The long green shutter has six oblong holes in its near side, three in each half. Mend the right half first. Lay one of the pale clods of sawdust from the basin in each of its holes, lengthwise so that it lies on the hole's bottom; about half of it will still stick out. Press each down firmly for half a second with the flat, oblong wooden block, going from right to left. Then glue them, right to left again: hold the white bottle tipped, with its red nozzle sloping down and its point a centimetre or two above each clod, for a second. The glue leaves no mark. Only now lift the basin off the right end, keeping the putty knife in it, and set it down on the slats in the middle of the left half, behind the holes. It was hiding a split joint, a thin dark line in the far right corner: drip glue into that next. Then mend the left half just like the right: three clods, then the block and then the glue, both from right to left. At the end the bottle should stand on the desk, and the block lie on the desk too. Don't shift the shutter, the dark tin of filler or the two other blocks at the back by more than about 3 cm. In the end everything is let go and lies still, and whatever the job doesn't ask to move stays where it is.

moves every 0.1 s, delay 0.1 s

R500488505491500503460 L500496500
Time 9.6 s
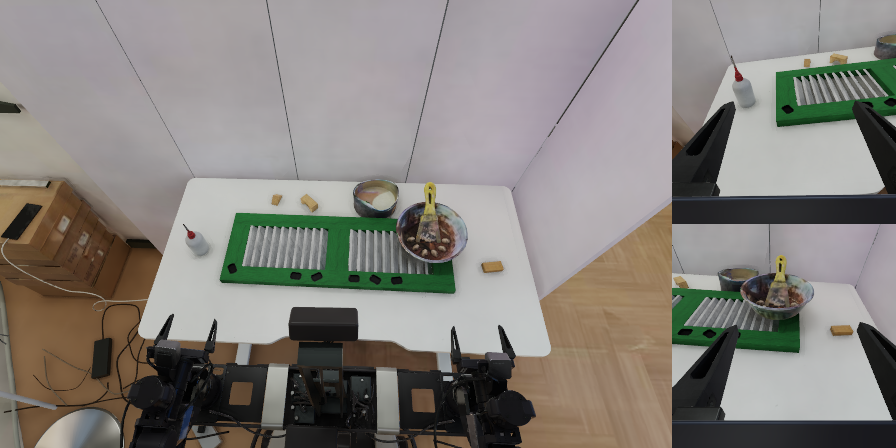C558 R575706309501506600600494499098 L413708317508507599599510491098

R499476510482500507460 L500492499502500500500
R498466528472501510460 L500493499
R497465542467502511462 L500497500
R497476556466504509475
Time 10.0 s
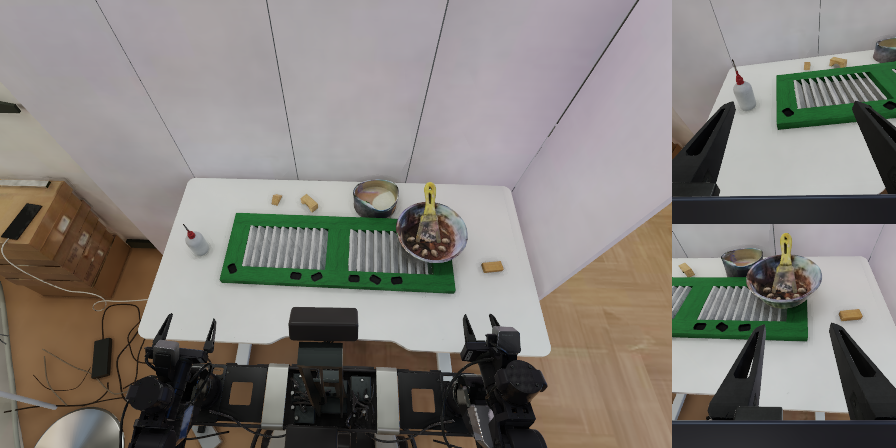C558 R575696315500531595600505498046 L413706316508505600599510492098

R492484564467502508490
R492501566469503506500
R493511566472504505500
R491523561475505504500
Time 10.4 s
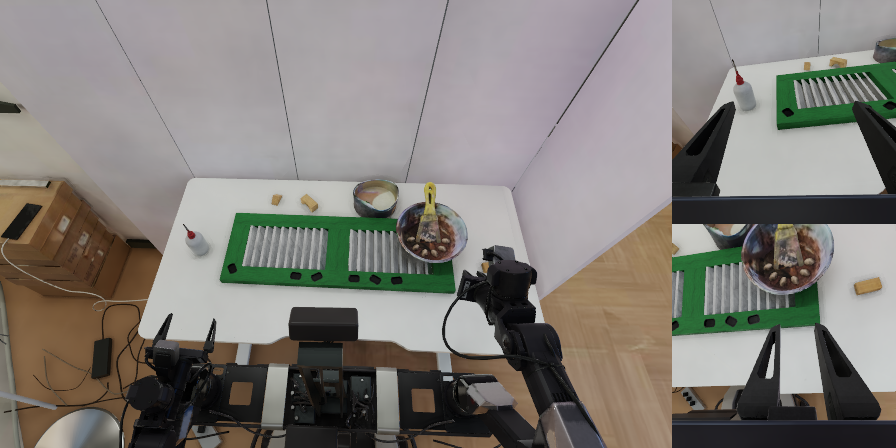C558 R573692339499568574598514489029 L413706316508505600599510492098

R490529559477505503500
R490538553478504501500
R491544551479504501500
R490550544479505500500
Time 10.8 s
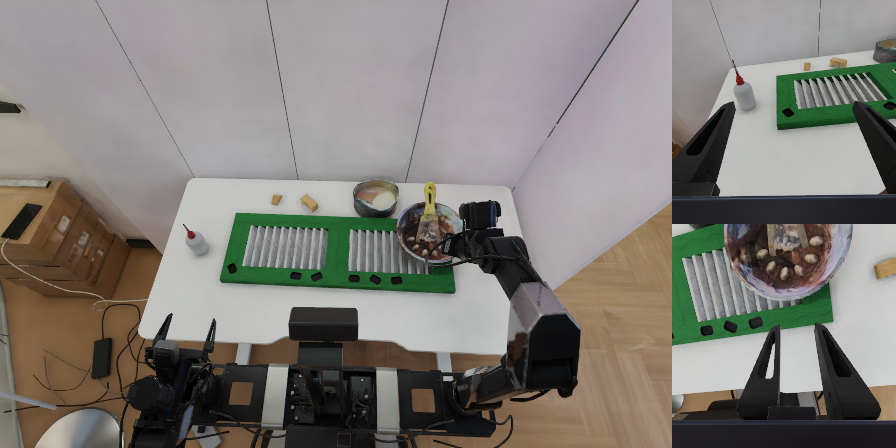C558 R570704361500587549597513478029 L413706316508505600599510492098

R490553539480505500500
R490555532482504499500
R492555527483504499500
R493547519486503499500
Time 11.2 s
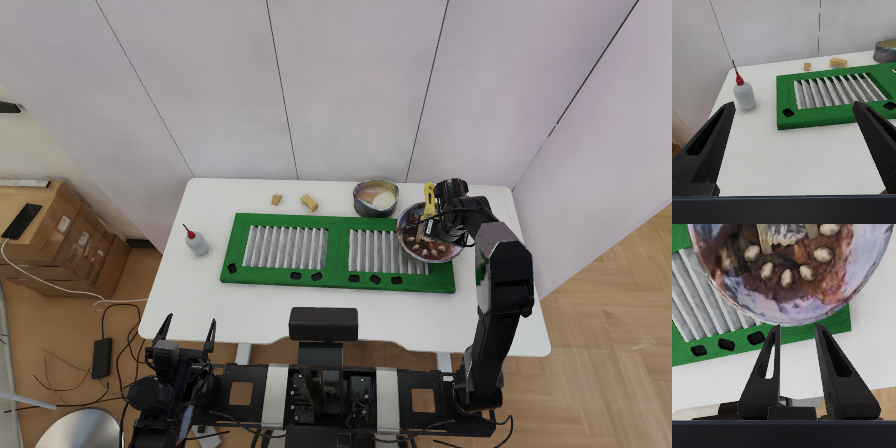C558 R567724375502597525595506468029 L413706316508505600599510492098

R494541513489502499500
R496528508493502499500
R497518506496501499500
R499508503
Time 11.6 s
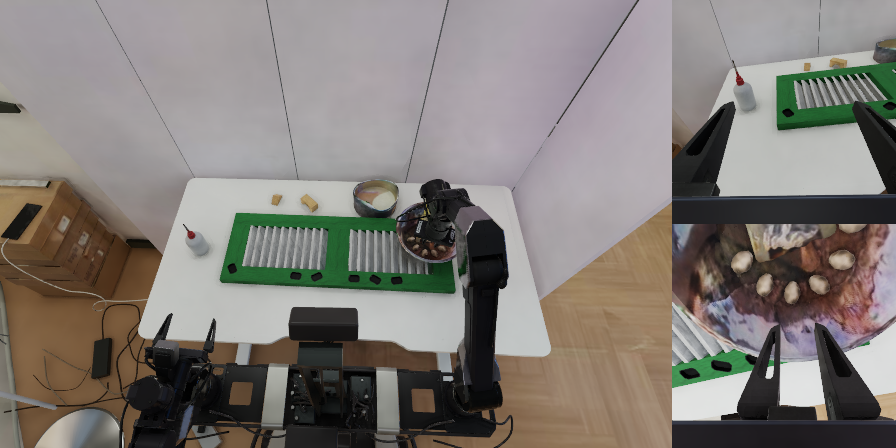C558 R565738380503599511594501465029 L413706316508505600599510492098

R499503501
hold
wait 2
R495505504500511500500
R490512507500522500500
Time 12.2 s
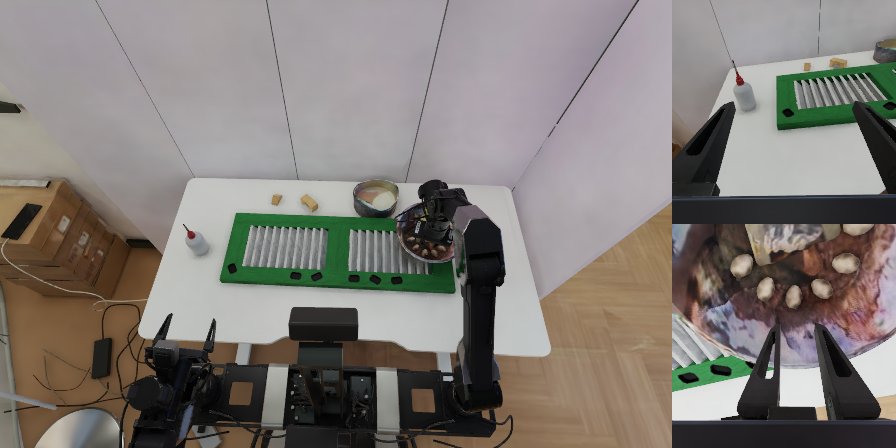C558 R565740380504599510594500465029 L413706316508505600599510492098

R486520510499527500500
R484525511498530500500
R488528510499523500500
R492530508500514500500
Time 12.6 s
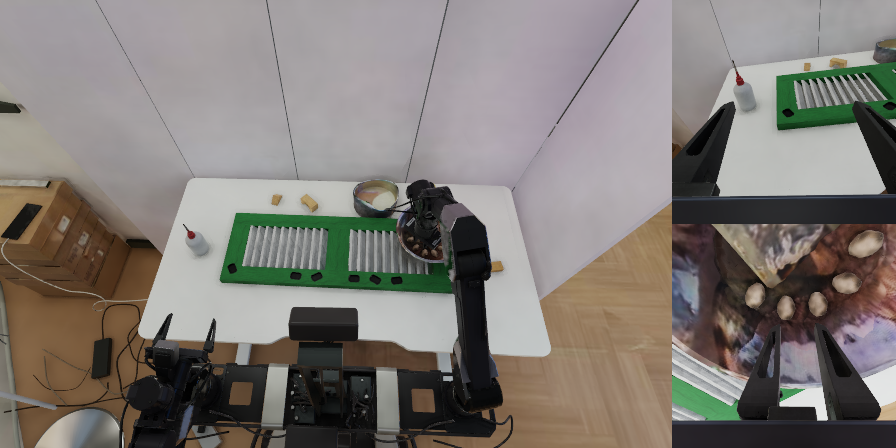C558 R560745384507599508572501430029 L413706316508505600599510492098

R498525504500507500500
R501521501
R501512499499500499481
R501505500499500500481
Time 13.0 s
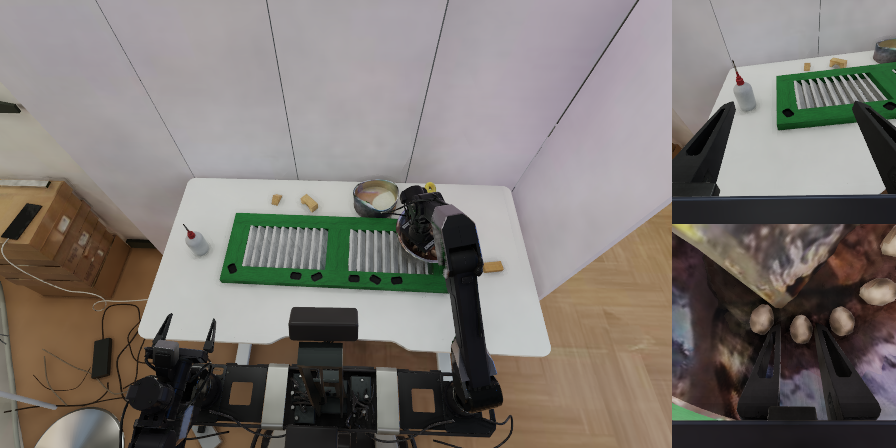C558 R558755387508599507563501422029 L413706316508505600599510492098

R501501500500500500489
hold
hold
hold
R500500500500500500506
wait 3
R499484499
R498469498
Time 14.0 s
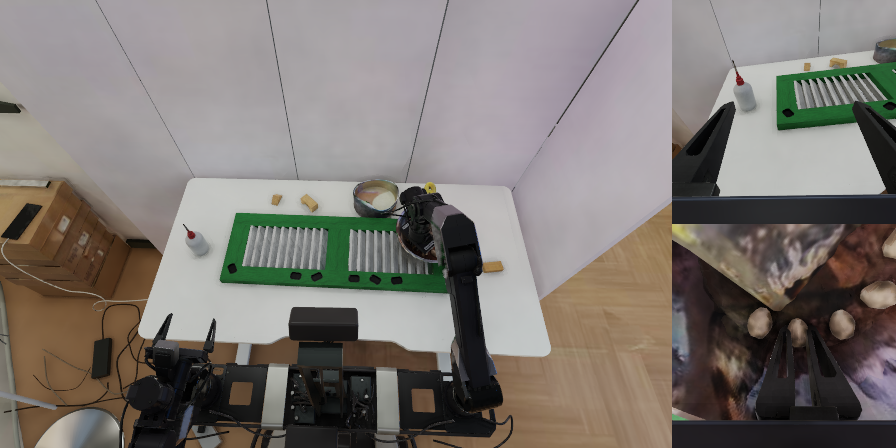C558 R558756386508599506563500422014 L413706316508505600599510492098

R496448499
R494434500
R487446488503509501500
R481463476503517500500
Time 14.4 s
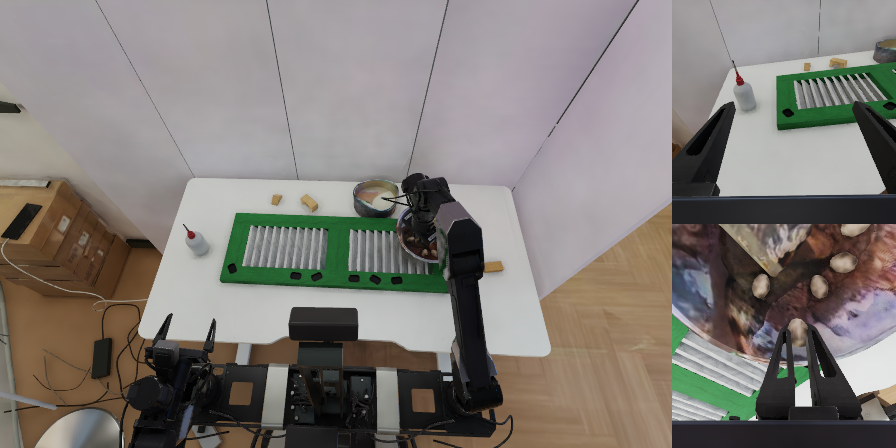C558 R557737384508599506560500420014 L413706316508505600599510492098

R474498459499521500500
R471523452499526500500
R474542450497524499500
R476547454497520499500
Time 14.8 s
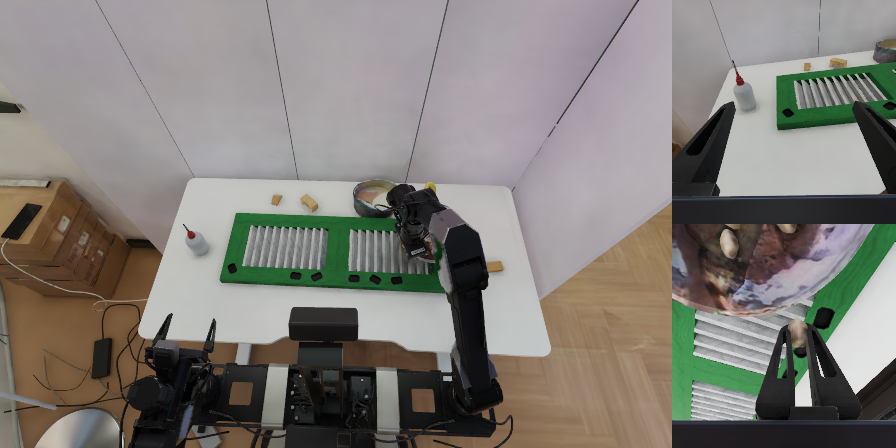C558 R548735373509599506531503405014 L413706316508505600599510492098

R485544470498513499500
R493541482499505499500
R498531493
R501523495
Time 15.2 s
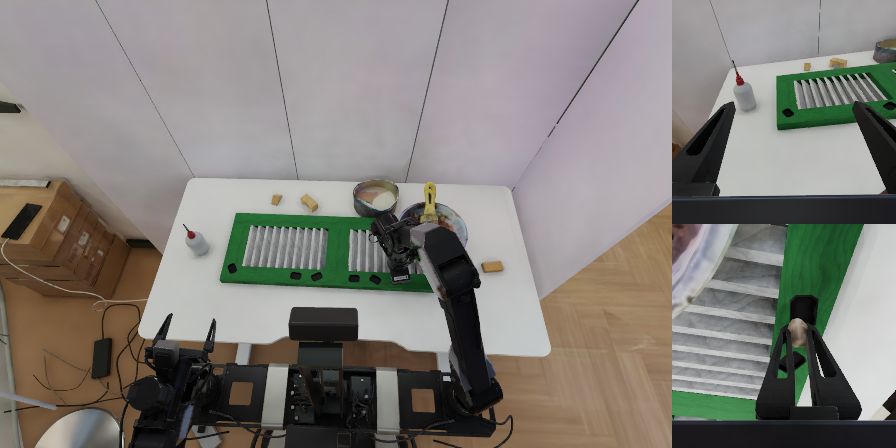C558 R541754361510599502511501401014 L413706316508505600599510492098

R500511499
R499504499
R499500500
hold
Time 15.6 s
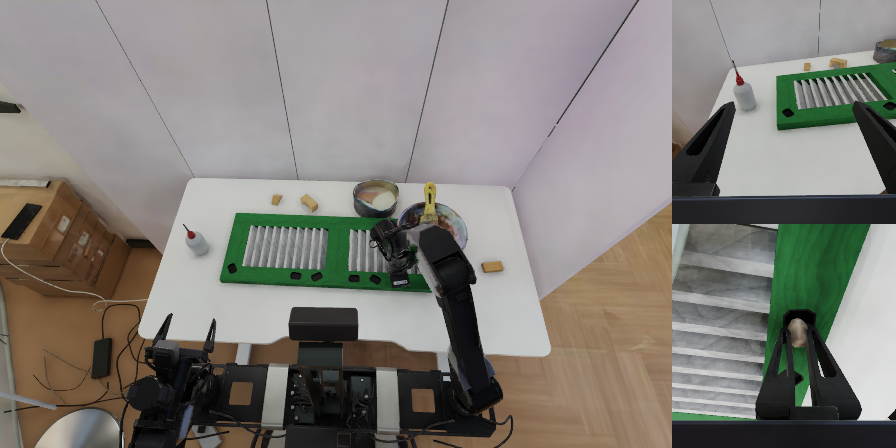C558 R541758360511599501510500401014 L413706316508505600599510492098

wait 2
R500500500500500500515
R500500500500500500515
R500500500500500500509
hold
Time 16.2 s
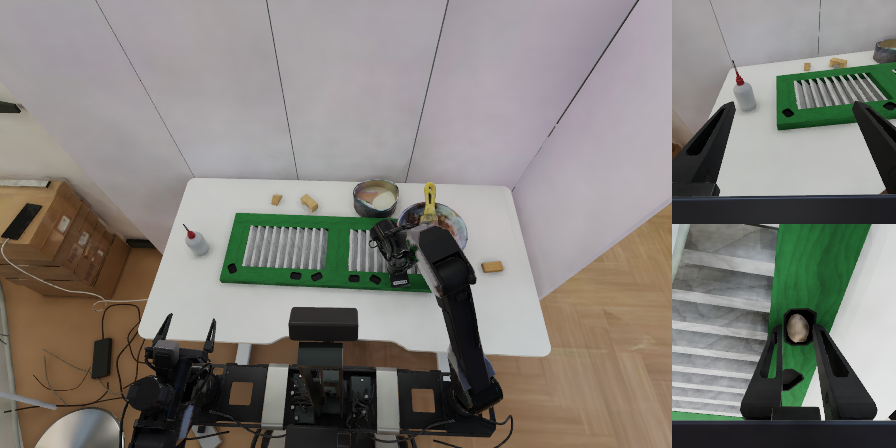C558 R541758360511599502510500401026 L413706316508505600599510492098

R500486500
R500473500
R506455507501503501500
R513445513502507502500
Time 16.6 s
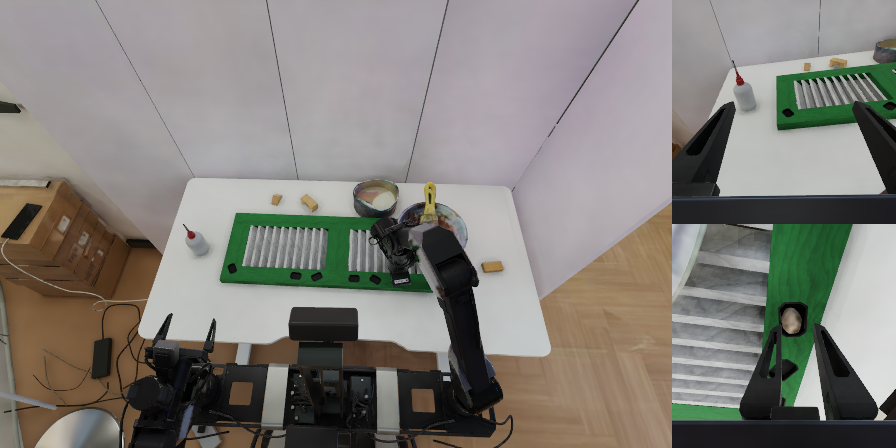C558 R542752359512599500510498401027 L413706316508505600599510492098

R528451523502513503500
R539460530502517504500
R548476534502521504500
R551487535501522505500
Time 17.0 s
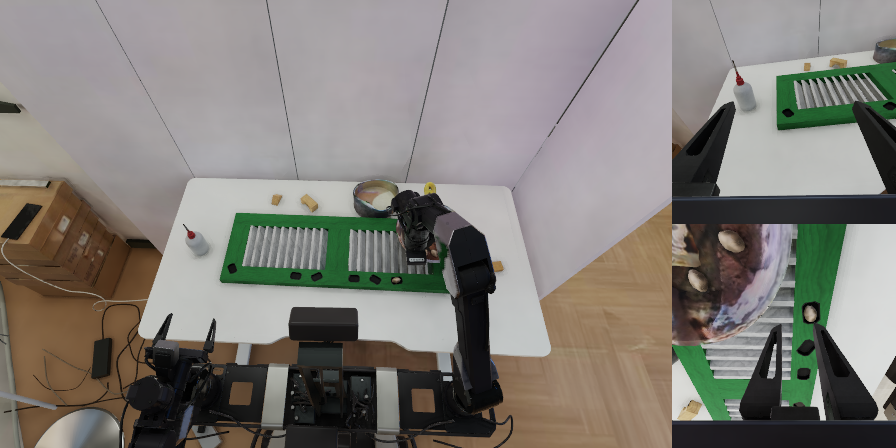C558 R550735366509600500496500400027 L413706316508505600599510492098

R550502533500521504500
R548512532501520504500
R538518525500516503500
R531519519500512502500
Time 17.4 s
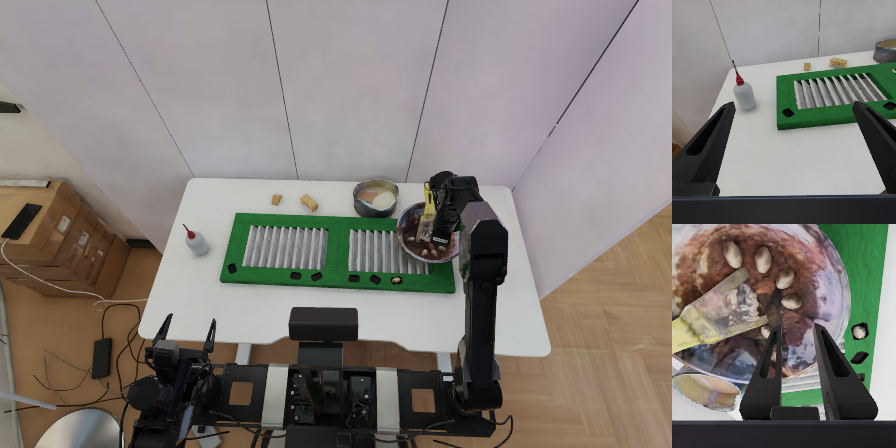C558 R571734380503600501465501406027 L413706316508505600599510492098

R520515513500508502500
R513512509500506502500
R507506505
R503502502
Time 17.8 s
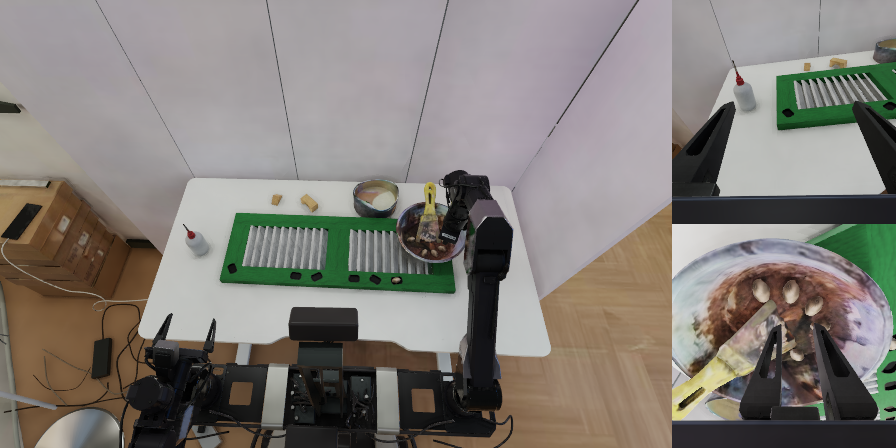C558 R578740384501600500456500410027 L413706316508505600599510492098

hold
hold
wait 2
R501513499
R502526499500499500500
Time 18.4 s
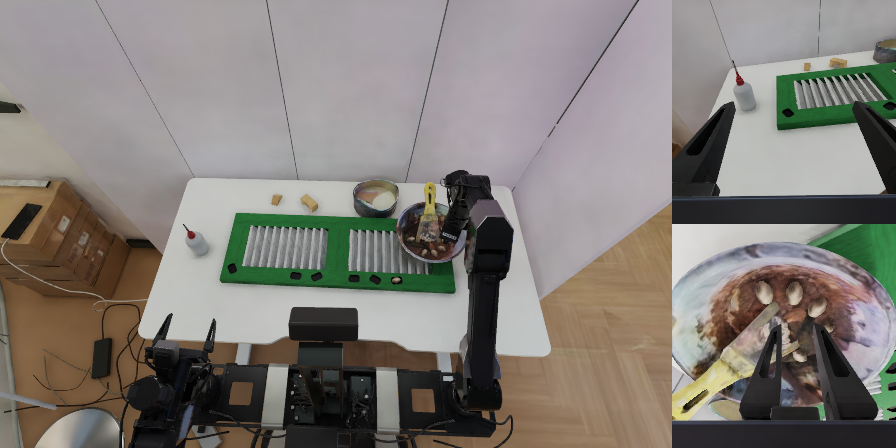C558 R579741385500600501455501411027 L413706316508505600599510492098

R502534496
R502535497
R501528497
R501521497
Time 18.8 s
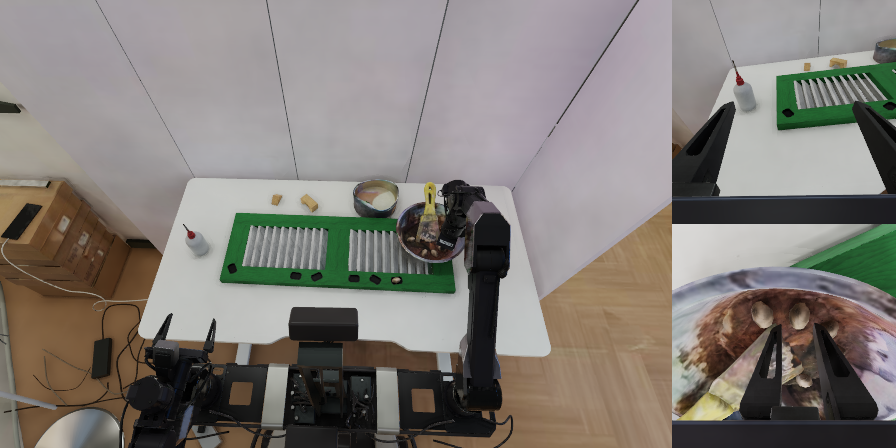C558 R579752385500600501455501410027 L413706316508505600599510492098

R500510498499499500482
R501503499500499500482
R501501500500500500490
hold
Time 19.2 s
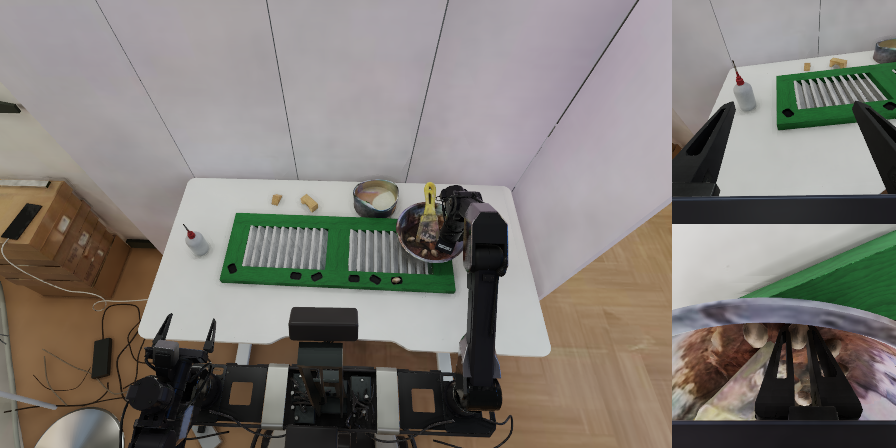C558 R579756385500600500456500410014 L413706316508505600599510492098

hold
hold
R501500499500500500505
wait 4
R500485500
R500469500
R499448503
R498435504
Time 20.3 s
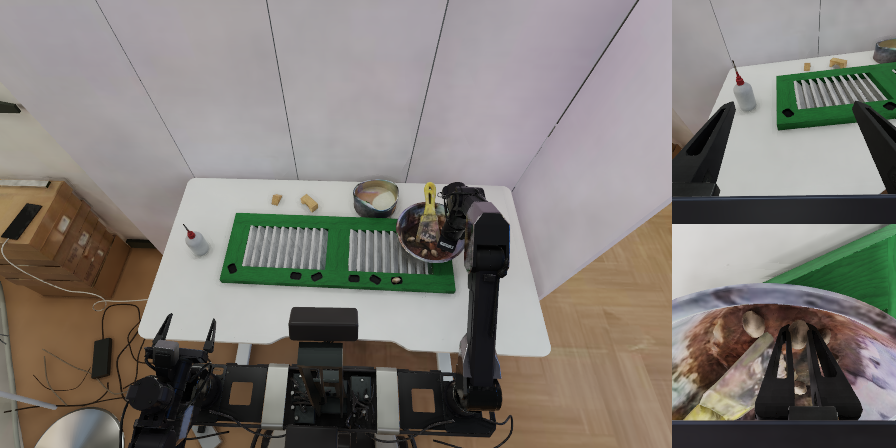C558 R579749383500600497456498410014 L413706316508505600599510492098

R485444498503501500500
R471458492503502500500
R452484480500502500500
R440502475500502500500
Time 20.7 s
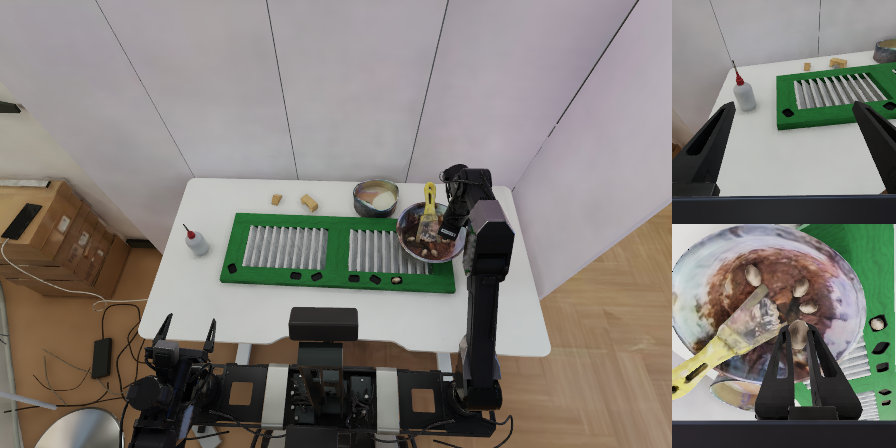C558 R573730382500600500452500412014 L413706316508505600599510492098

R436515469499501500500
R438519469499501500500
R440525470499501500500
R441528471499501500500
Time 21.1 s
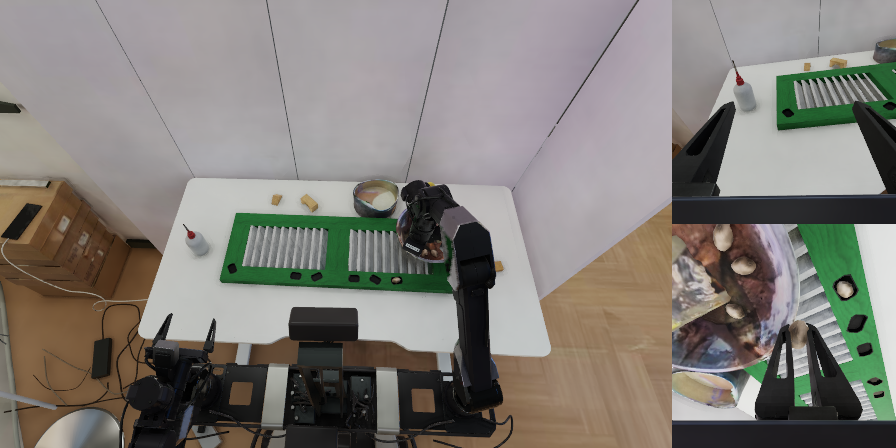C558 R549736372500600500447500415014 L413706316508505600599510492098

R445530472499501499500
R449531474500501499500
R466535482
R482537489499499500500
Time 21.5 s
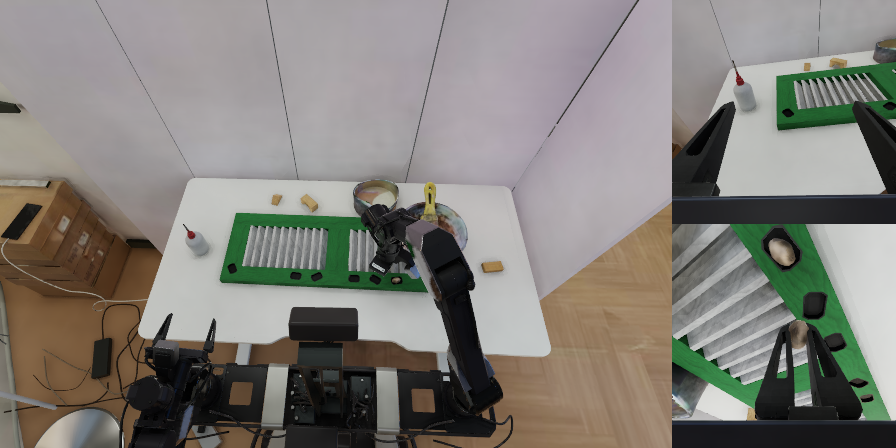C558 R529747363500600501444501417014 L413706316508505600599510492098

R495529495
R498521497
R499511499
R498504499
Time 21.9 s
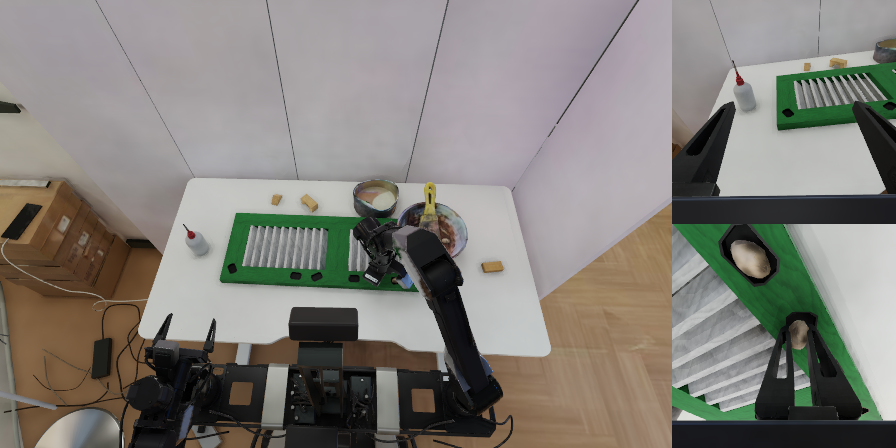C558 R526757361500600500444500417014 L413706316508505600599510492098

hold
hold
hold
hold
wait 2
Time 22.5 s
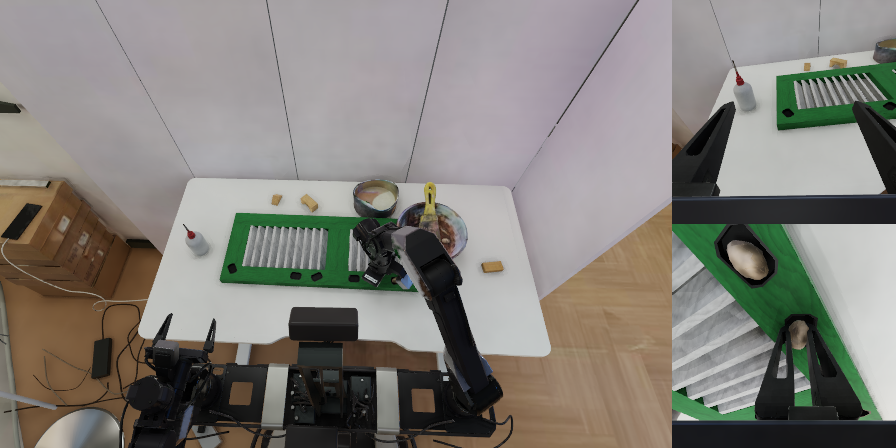C558 R526758361500600500444500417014 L413706316508505600599510492098

hold
hold
R500500500500500500514
R500499500500500500514
R500499500500500500509
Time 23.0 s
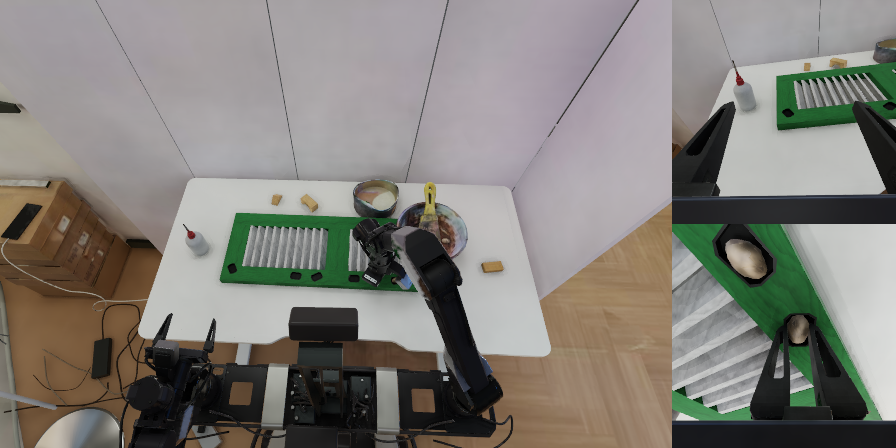C558 R526758361500600500444500417022 L413706316508505600599510492098

hold
R501486501
R502472501
R514458509501505500500
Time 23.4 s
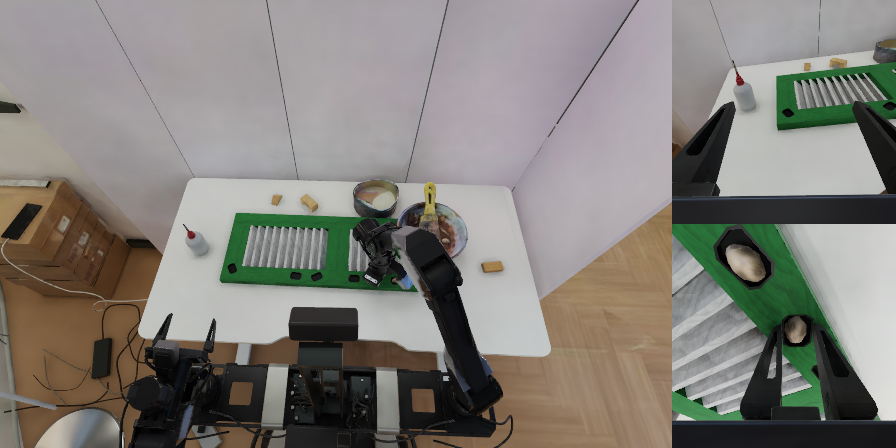C558 R526756360501600499444499417027 L413706316508505600599510492098

R526451515501510500500
R541457522501515501500
R549464525502518501500
R556476527501520500500
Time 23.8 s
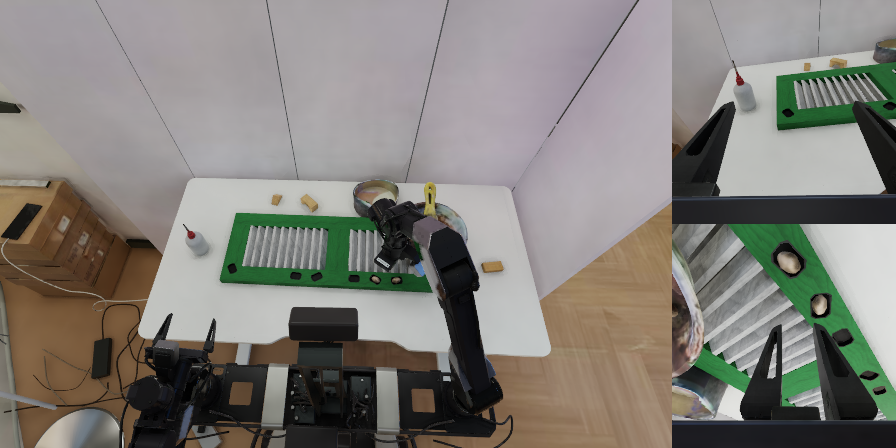C558 R537739365500600499433499426027 L413706316508505600599510492098

R558484527501520500500
R557497526500520500500
R555507524500519499500
R545513519499515499500
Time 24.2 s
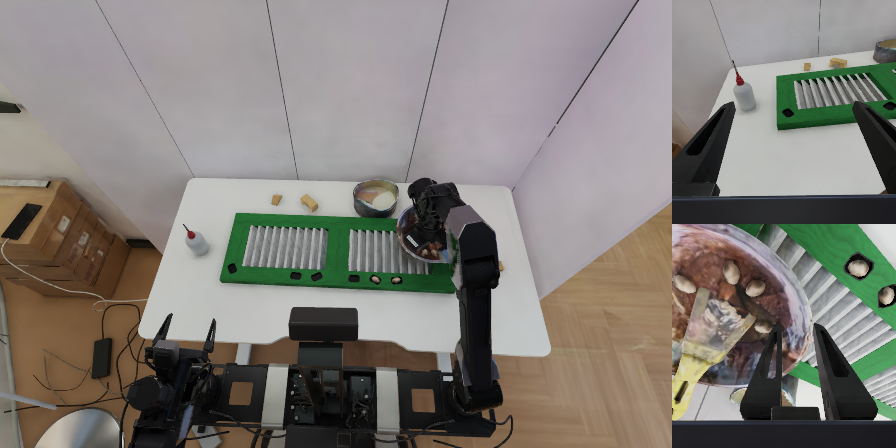C558 R558734375500600500416500446027 L413706316508505600599510492098

R536515515499512500500
R525512510500509500500
R518510507500506500500
R509505504
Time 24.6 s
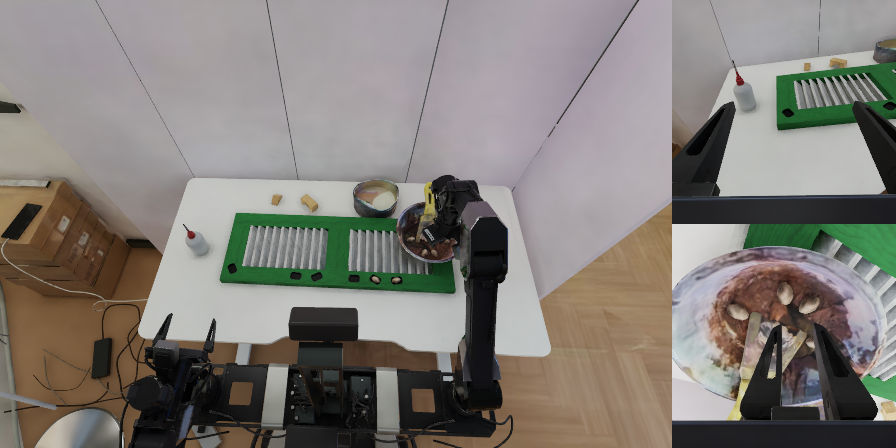C558 R571739380500600499409500459027 L413706316508505600599510492098

R505501502
R502500501
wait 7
R500513500500495499500
R500527500500489499500
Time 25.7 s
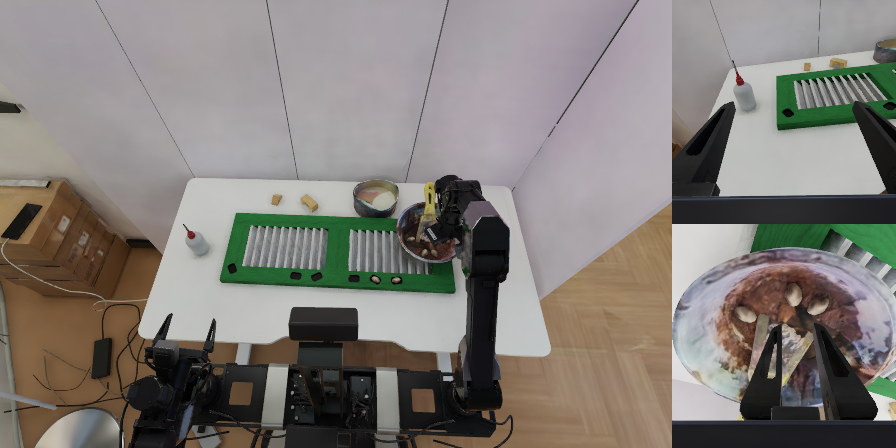C558 R572740381500600500408500460027 L413706316508505600599510492098

R500535497499491500500
R500537496498495500500
R500528497
R500520497
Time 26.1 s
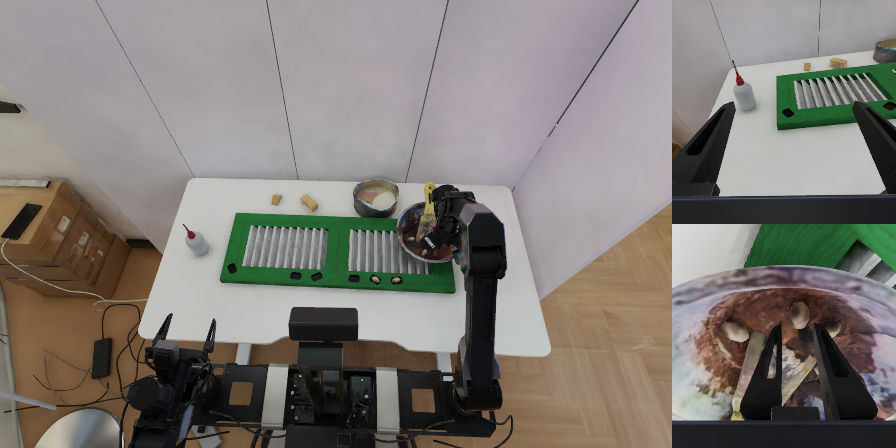C558 R572752382500600501413500451027 L413706316508505600599510492098

R500509499500500500483
R500503499500500500483
R500500500500500500490
hold
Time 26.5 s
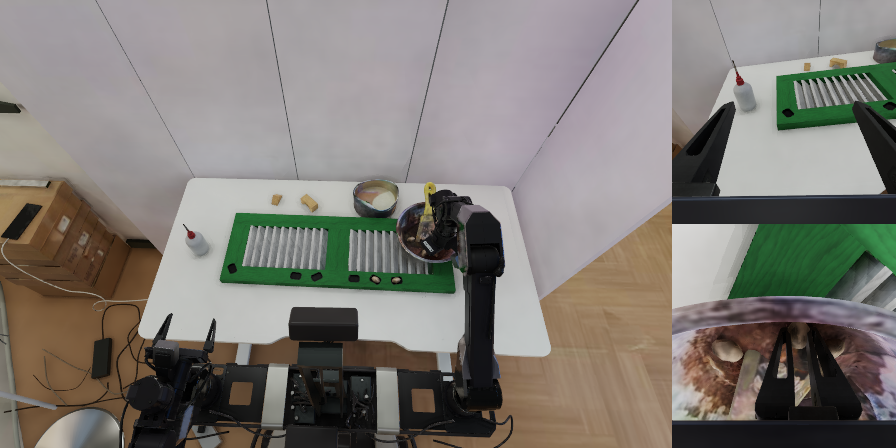C558 R572756381500600500413500451014 L413706316508505600599510492098

hold
hold
R500500500500500500506
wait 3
R500485500
R500471500
R499451503
R499439503
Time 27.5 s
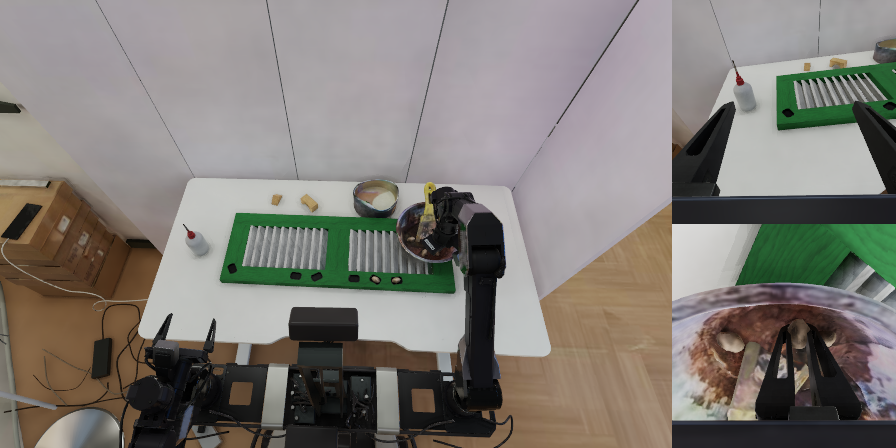C558 R572750380500600497413499451014 L413706316508505600599510492098

R488444500502494500500
R476455497502489500500
R456478490502481500500
R442497485501475500500
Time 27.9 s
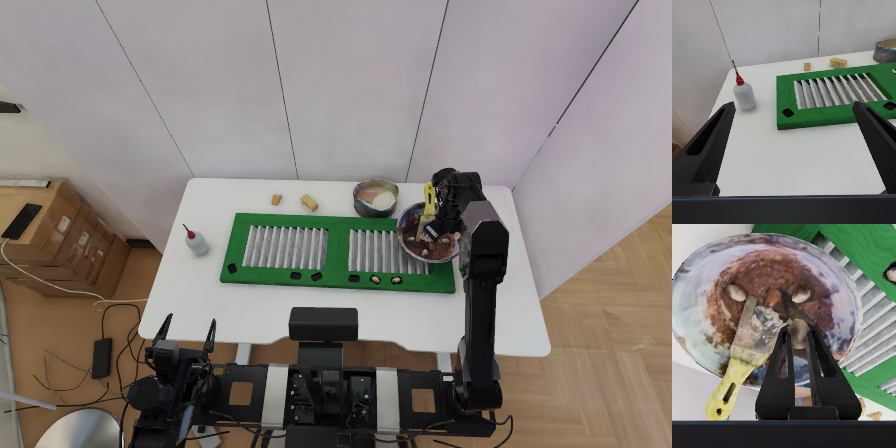C558 R567730379500600500418500442014 L413706316508505600599510492098

R436509479499473500500
R437514479500473500500
R439518479500473500500
R439520479500474500500
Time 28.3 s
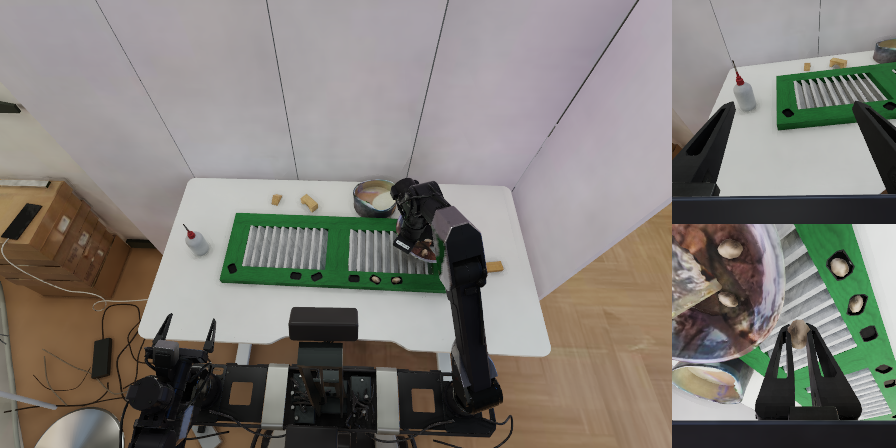C558 R547733374501600500440500420014 L413706316508505600599510492098

R440524480500475500500
R441528480499474500500
R446531481498476500500
R449531483499479500500
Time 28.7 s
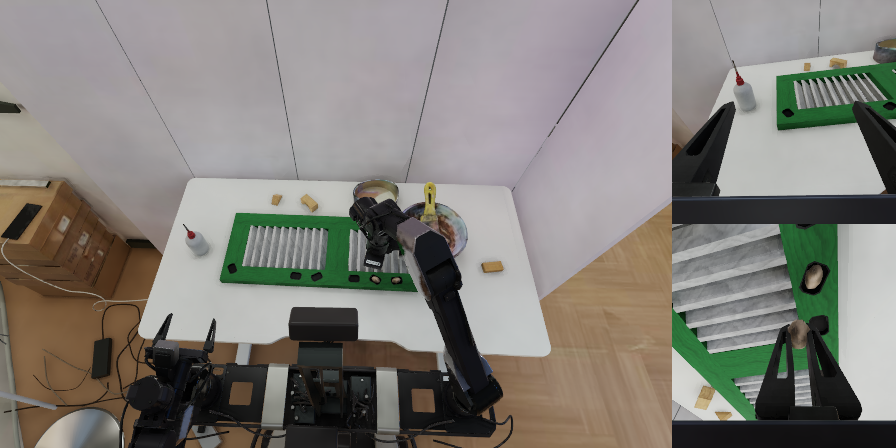C558 R524741367500600501473501404014 L413706316508505600599510492098

R466531489500487500500
R482532494500493500500
R496527497
R500521498
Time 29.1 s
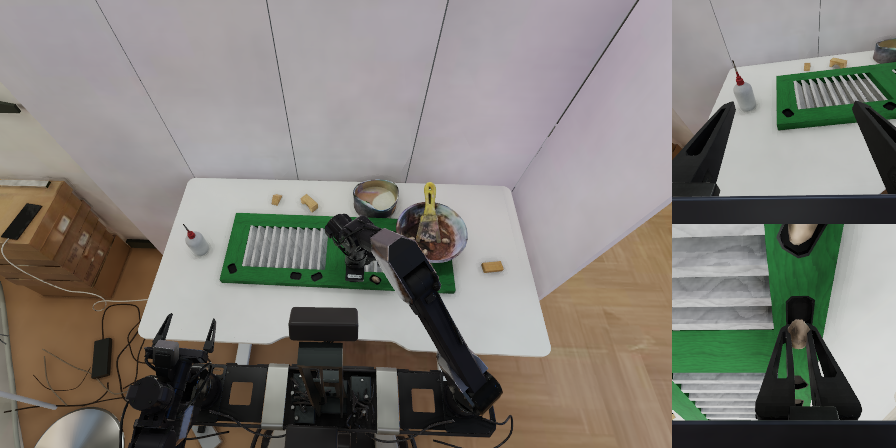C558 R509753363500600501493501400014 L413706316508505600599510492098

R500510498
R499503499
hold
hold
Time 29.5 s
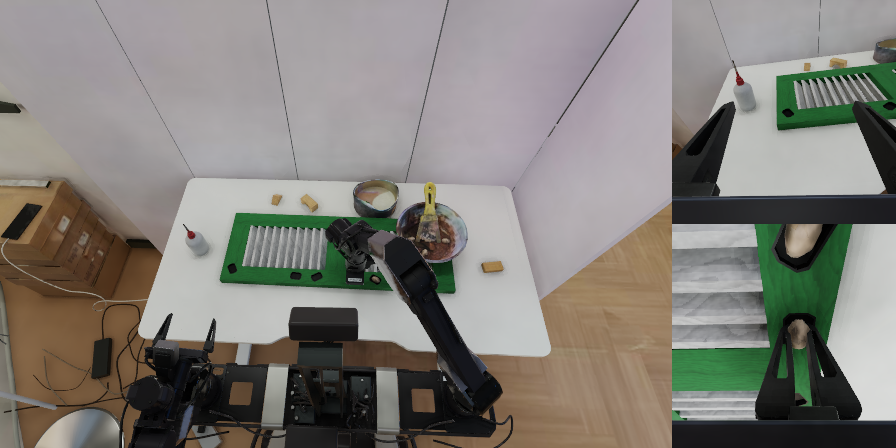C558 R509758362501600500493500400014 L413706316508505600599510492098

hold
R499500500500500500514
R499500500500500500514
R499500500500500500509
hold
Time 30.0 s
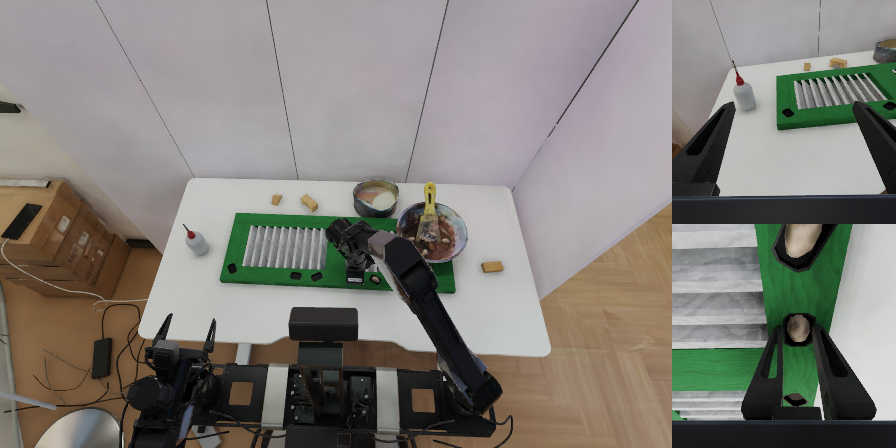C558 R509758362501600500493500400026 L413706316508505600599510492098

R502485499
R504470498
R521469491501499500523
R537475484502498500523
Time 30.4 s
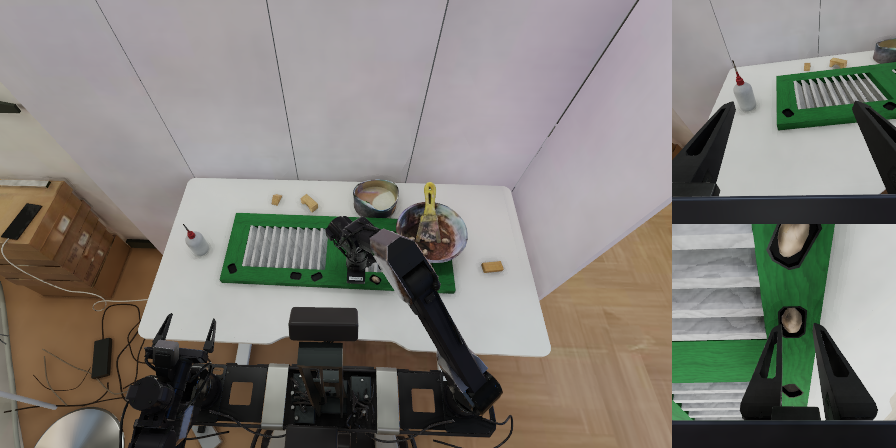C558 R510754361502600498493499400027 L413706316508505600599510492098

R557487476499498498513
R564494475499498498500
R569497479500499498500
R570497482500499498500
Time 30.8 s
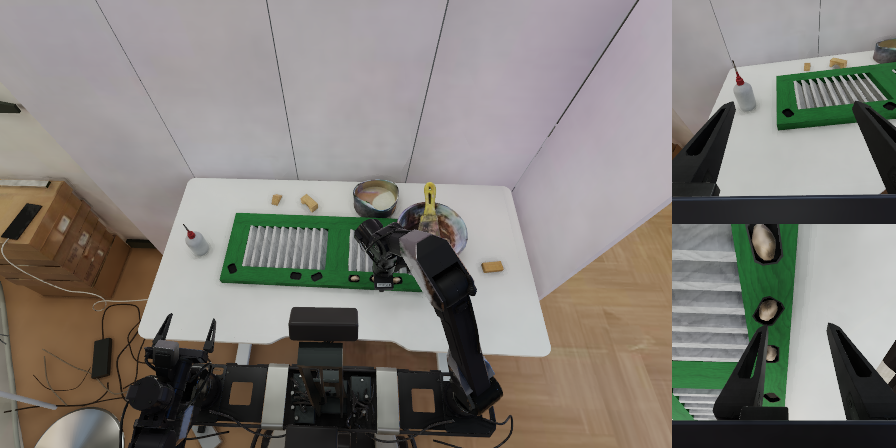C558 R531748353502600500500500400049 L413706316508505600599510492098

R571498488500499497500
R570499493500499497500
R570501500500500498500
R570501504500500498500
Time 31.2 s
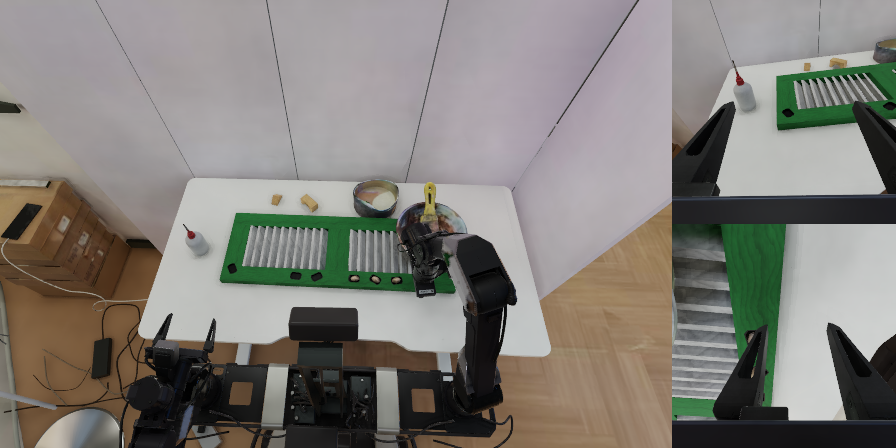C558 R558747349505600501506500400049 L413706316508505600599510492098

R569502511500500498500
R567503516500500498500
R566504524500500498500
R564505527500500498500
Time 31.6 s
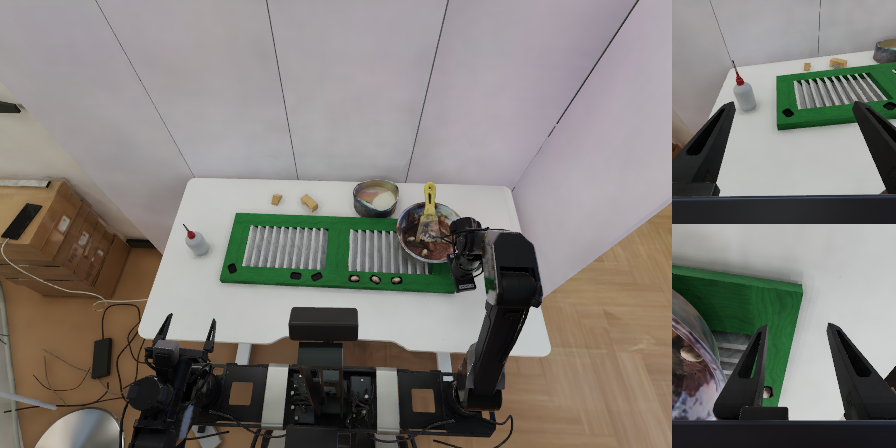C558 R584747354507600502510501401049 L413706316508505600599510492098

R560506531500500499500
R556506533500500499500
R547506531500500498500
R538506527
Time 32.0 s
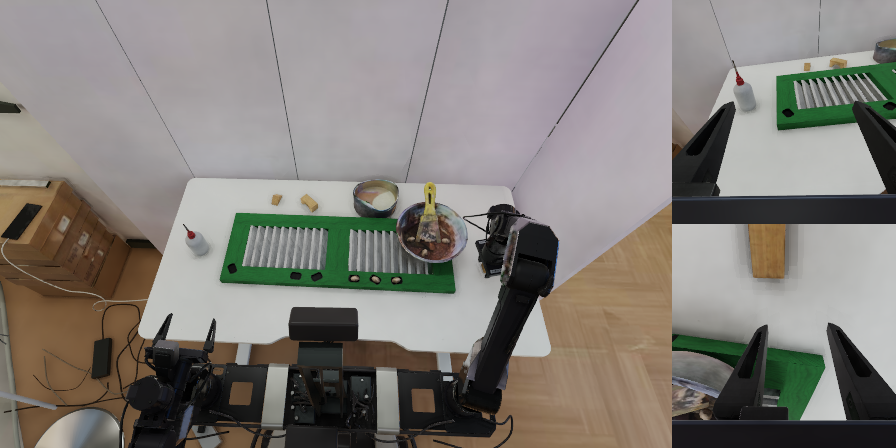C558 R607749366509600502513501401049 L413706316508505600599510492098

R526504519500500499500
R518503514
R509502506
R504500502
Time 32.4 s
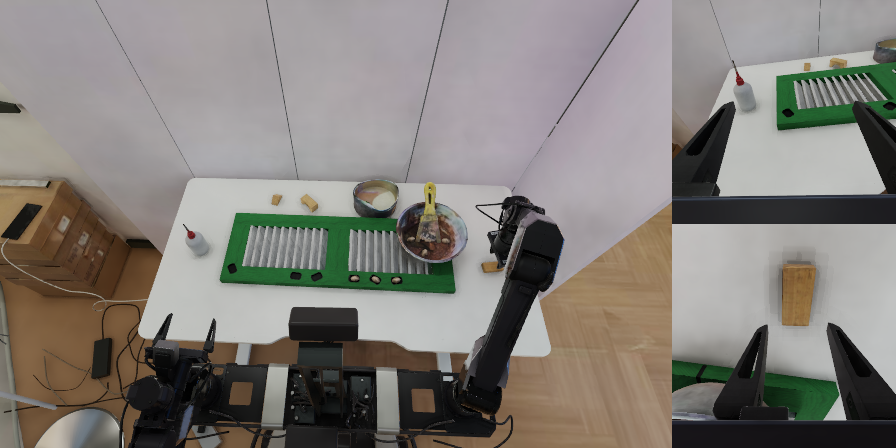C558 R616750373511599502513501401049 L413706316508505600599510492098

hold
hold
R502512498499502500500
R503523497499505500500
R503530496499505500500
